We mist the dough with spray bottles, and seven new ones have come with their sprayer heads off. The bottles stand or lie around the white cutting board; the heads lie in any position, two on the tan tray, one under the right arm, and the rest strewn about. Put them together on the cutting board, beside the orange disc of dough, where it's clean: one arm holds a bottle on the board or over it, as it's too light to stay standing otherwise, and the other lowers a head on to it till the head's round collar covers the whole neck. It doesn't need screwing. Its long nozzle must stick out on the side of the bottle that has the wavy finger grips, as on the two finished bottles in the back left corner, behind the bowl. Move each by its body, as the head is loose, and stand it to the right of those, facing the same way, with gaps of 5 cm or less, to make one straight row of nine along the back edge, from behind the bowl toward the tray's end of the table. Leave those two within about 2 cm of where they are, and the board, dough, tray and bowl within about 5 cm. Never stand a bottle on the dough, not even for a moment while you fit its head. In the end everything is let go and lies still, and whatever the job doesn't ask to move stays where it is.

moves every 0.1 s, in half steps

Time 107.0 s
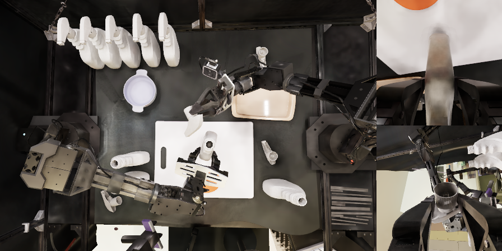C585 R498647266415477453492594468030 L509688241515585551596500472038

R517468483461500486490 L497522508
R516472482459500485490 L498518506
R516474482459498485490 L497514508
R515478479459498485490 L497510508
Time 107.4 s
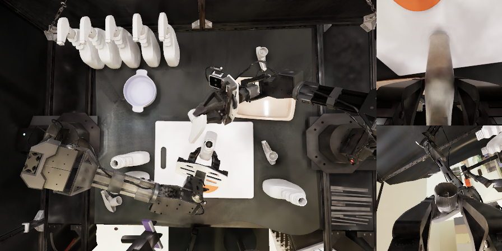C585 R500642263413474459499585447030 L509690241516585551596499472038

R515482479460498483490 L497508508
R514486478460498483490 L495508506
R512490479460498483490 L495508506
R514494478461498482490 L496506505
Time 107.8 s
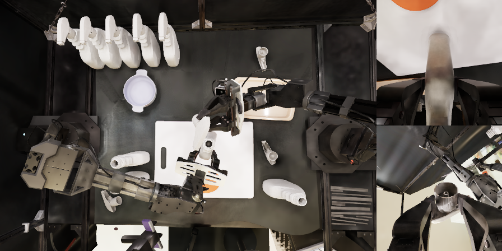C585 R503639259410472465509565425030 L509690241515584552596499473038

R512498477461496482490
R510502475461496482490
R510506475461496479490
R510508475461496479490
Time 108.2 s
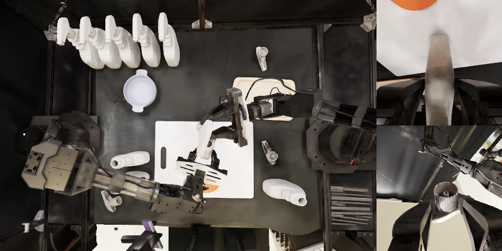C585 R505638255408474470516546413030 L508691242515584552596499473038

R509510474461496479490
R508518471462496477490
R510522470462496475490
R510522470465496477490
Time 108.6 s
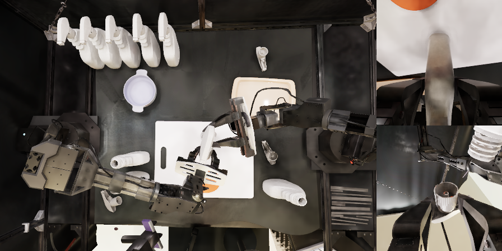C585 R507639251406479473522521405030 L508691242515584552596499473038

R504524474471496479490
R502524480477496484490
R502524487485498489490
R501526491490498493490
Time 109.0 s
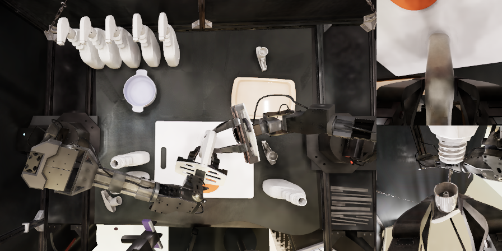C585 R508641247405484475525504403030 L508691242515584552596500473038

R499526494493498493490
R499528494493498493490
R497530493493498493490
R497524493495498494490
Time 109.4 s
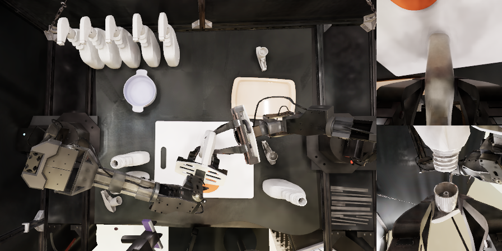C585 R508644246404485475525500403030 L508691242515584552596500473038

R498518496
R500516497
R498514499
R498514499
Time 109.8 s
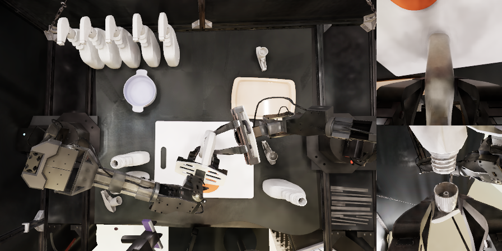C585 R508644246404486475525500403030 L508691242515584552596500473038

R498514499
R498510499
R498506499
hold
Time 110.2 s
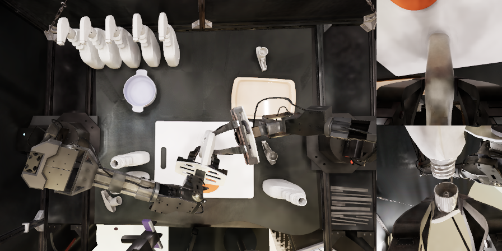C585 R508646246404487474526499403030 L508691242515584552596500473038

hold
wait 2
R499506502500502500490
R499510504500506503490
R499514504498508503490
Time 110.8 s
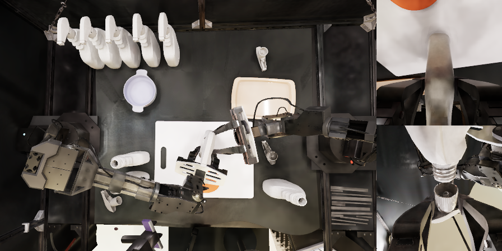C585 R508647246404486476524498403030 L508691242515584552596500473038

R498516506498508503490
R499516504
R500516503
R502512501
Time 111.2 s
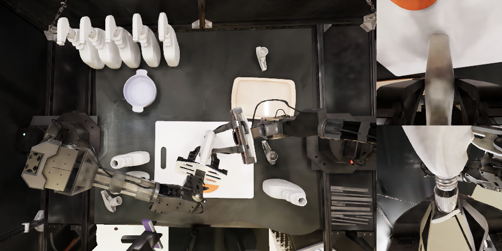C585 R508649247403485479522498402030 L508691242515584552596500473038

R500512500
R500514500
R502514501
R503516500
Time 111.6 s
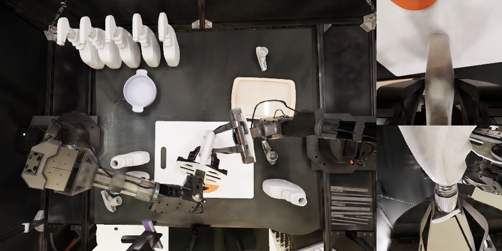C585 R508652247403485479522498402030 L508691242515584552596500473038

R502516501
R500516500
R500514500
R502516501
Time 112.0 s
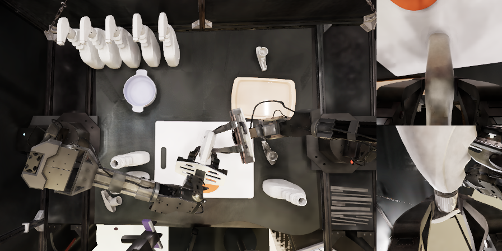C585 R508655247403485479522498402030 L508691242515584552596500473038

R502514501
R501516498
R502516501
R502514501
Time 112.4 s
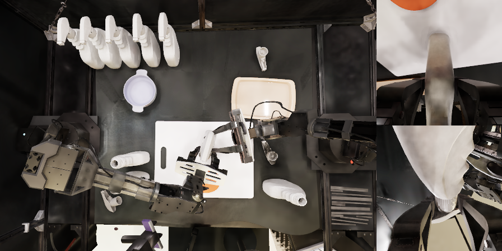C585 R508657247403485479522498402030 L508691242515584552596500473038

R502508501
R502504501
hold
hold
hold
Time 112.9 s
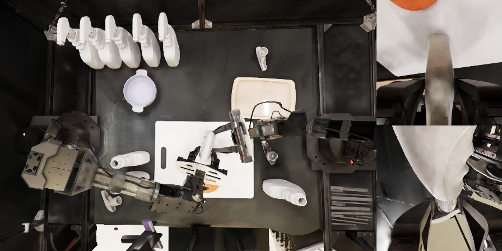C585 R508658247404484479522498402030 L508691242515584552596500473038

R500502500500502500518
R500500500500500500518
R500500497500498500516
R500498500
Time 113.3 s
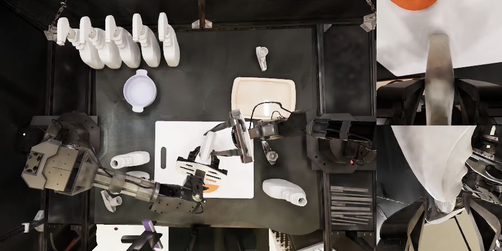C585 R508658247404485479522498402047 L508691242515584552596500473038

hold
hold
R506496505
R514498505
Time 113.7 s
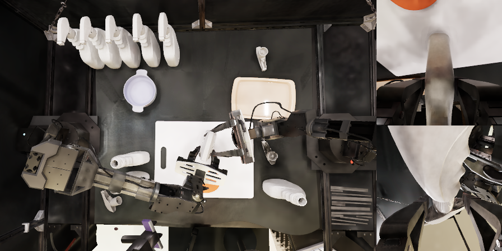C585 R508658246404485478523498403047 L508691242515584552596500473038

R517500507
R519498508
R519498508
R519498508
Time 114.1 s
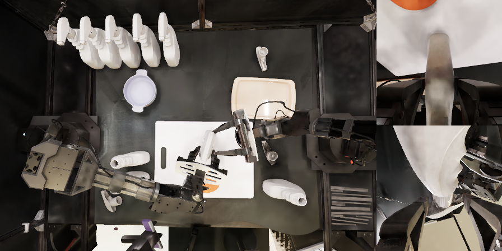C585 R511659247404485478523498403047 L508691242515584552596500473038

R516498509
R511496505
R506496505
R502496504
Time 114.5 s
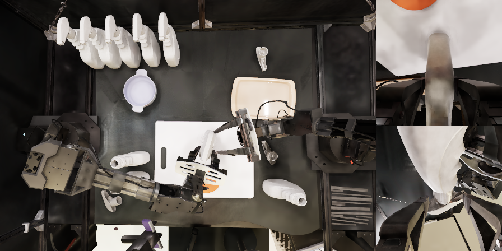C585 R513659247404485478523498403047 L508691242515584552596500473038

R502496504
R502496504
R502496504
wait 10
R529506504501498496500
R556510508503496492500
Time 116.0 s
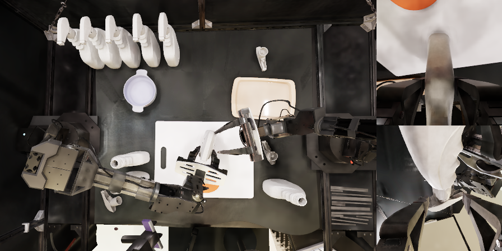C585 R516659248404486477523498403047 L508691242515584552596500473038

R558514502509486484500
R547518492513478475500
R535522486522476469500
R528524486528476468500
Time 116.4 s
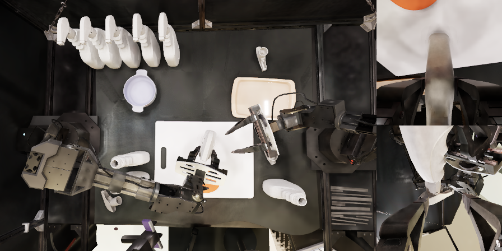C585 R525662247406502465535502406047 L508691242515584552596500473038

R520524492532478469500
R513520502534482470500
R511520513538486471500
R509516521540488472500
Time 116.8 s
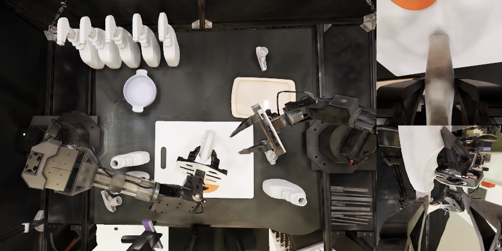C585 R528665246413526458546512412047 L508691242515584552596500473038

R508512530540490475500
R507510537542492476500
R506508546544494477500 L499480504
R504506550544496477500 L500462507
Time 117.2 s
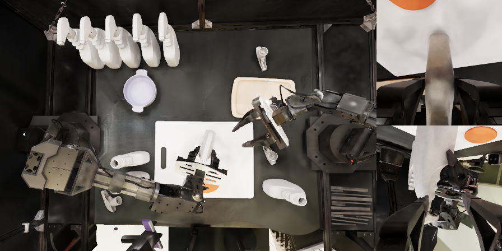C585 R531668252421549462554524419047 L508690242514584552596501473038

R503502554544498477500 L497458535498498499490
R503500554541500478500 L496460564500494497490
R498498543531500485500 L497470562500494497490
R496500539529498487500 L493480571500492500490
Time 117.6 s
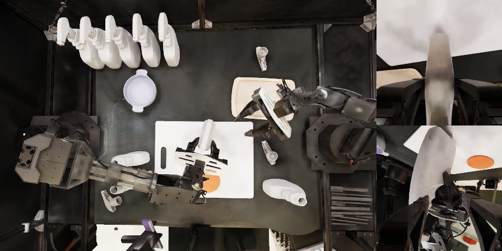C585 R533669260429565473558532425047 L508686250513584552597500476038

R497500542532498483500 L490482572498494499490
R496498536528498486500 L489484566
R497500538529498484500 L487486572501494498490
R498502543530500480500 L486488577501494498490
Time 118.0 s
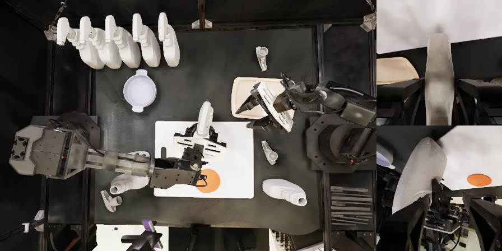C585 R535669266437576484561536430047 L506684262511584552598500480038

R496502539526498482500 L488490568
R496506539527498480500 L487492572500494500490
R498510543528500478500 L486492577500494500490
R496508536524498480500 L488492568500494500490
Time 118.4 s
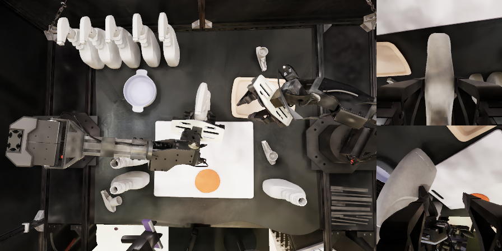C585 R536671272447585495565537433047 L505684272509585553598500483038

R499508539524498480500 L486494571501492498490
R501512543526500477500 L485496575501492498490
R500512537524500480500 L485496568
R500514537522500479500 L486496574500494500490
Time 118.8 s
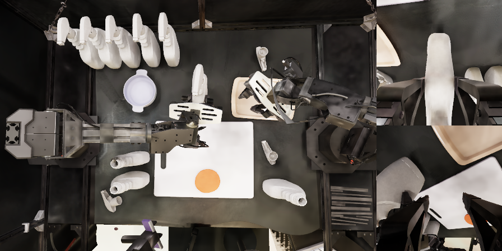C585 R539675279461592508570535437047 L503684286507584553599500488038

R502516541525502476500 L486498577500494500490
R500512537522500479500 L486500567500494500490
R502514538524500478500 L487500569501492498490
R504518545528502476500 L489504573500494500490
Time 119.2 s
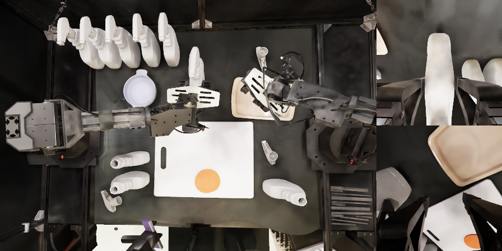C585 R542679285476595520573531439047 L500684298505585553600499492038

R500512534523500482500 L492502559
R501514536524500478500 L491504563502494501490
R506516544529502474500 L494506567500494500490
R509520549532502469500 L495506565500494500490
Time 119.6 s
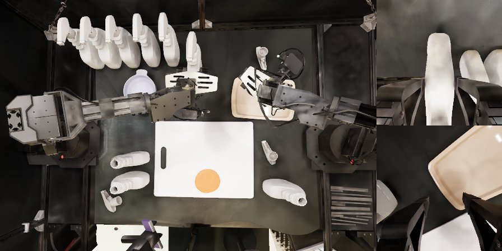C585 R545683291491594531575527440047 L499685307503584553600500495038

R511518550535500469500 L493504564
R509518549535500469500 L496504556500496500490
R508516547537498470500 L498504550501496498490
R509514546537498470500 L497506545
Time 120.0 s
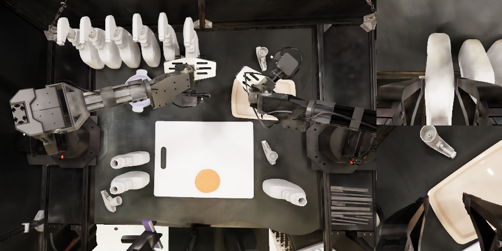C585 R550688300513585551579522442047 L497686318501584554600499499038

R506512544537496470500 L498508540502498501490
R505512541538494468500 L500508537
R503512540538492471500 L500510534500498500490
R501510536540490472500 L500516524
